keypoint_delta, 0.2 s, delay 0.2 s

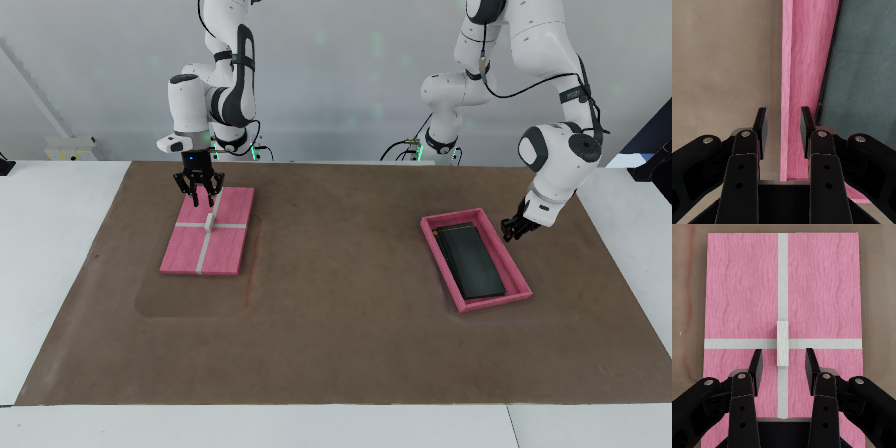R -366 787 636, 0 89 -46, -100 1 1, 42. L 540 800 545, 1 100 1, -97 1 -23, 29. Camera 894, 3 81 58, 100 -3 0

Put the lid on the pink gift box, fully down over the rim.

R500500500505500500496500500 L503500499503499500494500497
